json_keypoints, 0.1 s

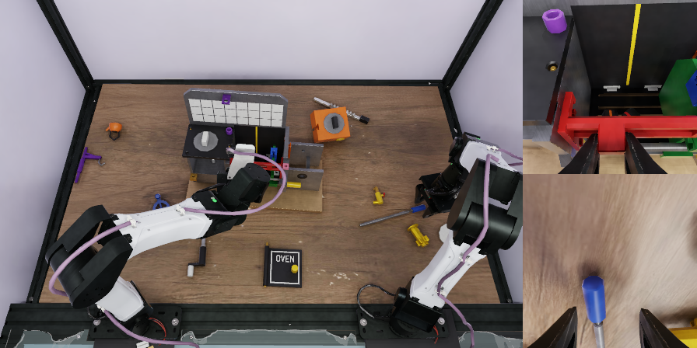R 285 -409 31, -7 15 -99, -96 -27 2, 39. L 332 64 145, 86 -8 -51, -9 -100 0, 16. Camera -178 25 979, 51 -1 -86, 0 -100 1
{"right": {"points": [293.4, -426.9, 149.5, 313.9, -400.7, 30.5, 257.1, -416.7, 31.8]}, "left": {"points": [229.5, 73.2, 206.8, 330.6, 45.8, 145.4, 333.8, 81.4, 145.3]}}

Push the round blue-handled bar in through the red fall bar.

{"right": {"points": [297.6, -423.3, 141.5, 322.4, -398.7, 22.9, 264.8, -415.4, 22.5]}, "left": {"points": [229.3, 73.2, 206.5, 331.1, 53.7, 145.2, 332.9, 73.6, 145.1]}}
